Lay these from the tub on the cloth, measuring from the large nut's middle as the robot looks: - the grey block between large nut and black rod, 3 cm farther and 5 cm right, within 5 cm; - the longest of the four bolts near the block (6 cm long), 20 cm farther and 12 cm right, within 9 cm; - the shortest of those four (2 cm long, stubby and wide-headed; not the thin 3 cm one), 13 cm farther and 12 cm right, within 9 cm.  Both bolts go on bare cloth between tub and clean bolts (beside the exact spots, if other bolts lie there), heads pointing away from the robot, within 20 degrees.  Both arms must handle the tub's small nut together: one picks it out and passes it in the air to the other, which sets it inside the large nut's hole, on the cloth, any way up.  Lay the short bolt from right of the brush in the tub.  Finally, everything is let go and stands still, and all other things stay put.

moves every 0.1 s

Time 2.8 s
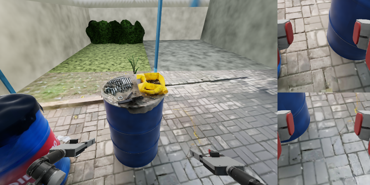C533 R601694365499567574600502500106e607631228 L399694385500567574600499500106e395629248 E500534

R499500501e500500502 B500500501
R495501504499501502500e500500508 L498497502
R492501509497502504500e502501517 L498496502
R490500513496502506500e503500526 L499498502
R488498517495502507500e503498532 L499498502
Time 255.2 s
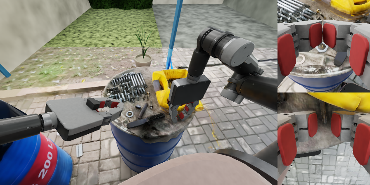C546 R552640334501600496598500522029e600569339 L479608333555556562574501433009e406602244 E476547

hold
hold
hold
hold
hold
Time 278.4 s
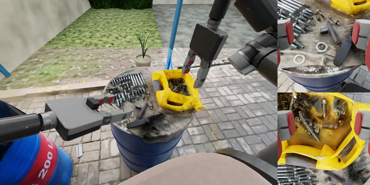C546 R572608378499600500523500403105e600539338 L479607333555556562574502433105e406601244 E476547

R500494500 L500497500
R500490500 L500495500
R500493500 L500496500
R500498500 L499498500
hold
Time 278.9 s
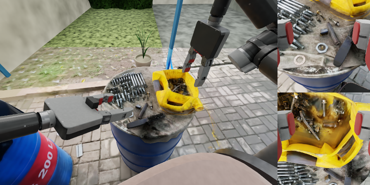C546 R572605378499600500523500403105e599537337 L479606333555556562574502433106e406600245 E476547

hold
hold
hold
hold
hold
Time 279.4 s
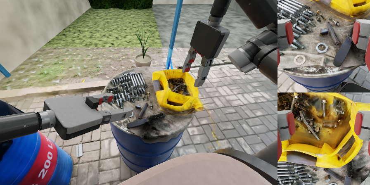C546 R572605378499600500523500403105e599537337 L479606333555556562574502433106e406600245 E476547

hold
hold
hold
hold
hold
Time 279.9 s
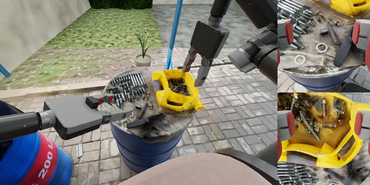C546 R572605378499600500523500403105e599537337 L479606333555556562574502433106e406600245 E476547

done
